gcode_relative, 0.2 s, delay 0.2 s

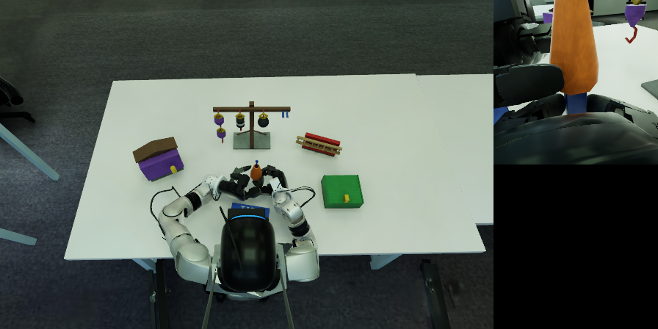R 312 -28 77, 30 93 -22, 95 -32 -4, 18, tips -28 74 127, -28 99 122, -56 44 53. L 311 -26 126, 71 -71 0, -71 -71 -4, 47, tips 27 55 123, 31 114 125, 53 41 49. Camera -126 -10 995, 48 1 -88, 0 -100 -2

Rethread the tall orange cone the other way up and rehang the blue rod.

T1 G91 G1 X0.0 Y0.0 Z0.0 A0.0 B0.0 C0.0 S0.4
T2 G91 G1 X-6.0 Y5.5 Z0.0 A0.0 B0.0 C0.0 S54.4
